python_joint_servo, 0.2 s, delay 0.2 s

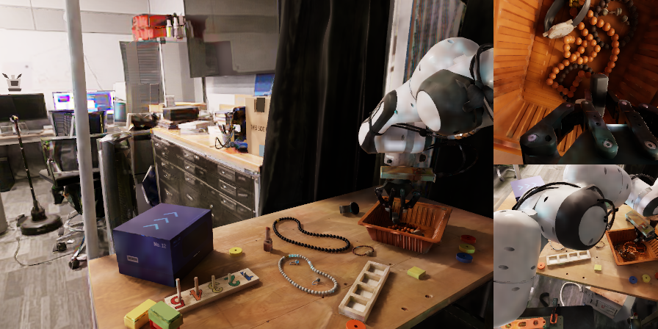R joints -24 46 -29 -82 24 121 4, 500 -515 41, -2 2 -100, 89 46 -1, 19. Camera 128 478 466, 70 -67 -25, -69 -72 -3
arm.servo_j([-0.423, 0.803, -0.501, -1.426, 0.413, 2.112, 0.071])
arm.gripper.move(0.019)

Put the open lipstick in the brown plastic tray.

arm.servo_j([-0.427, 0.805, -0.493, -1.430, 0.419, 2.153, 0.048])
arm.gripper.move(0.036)
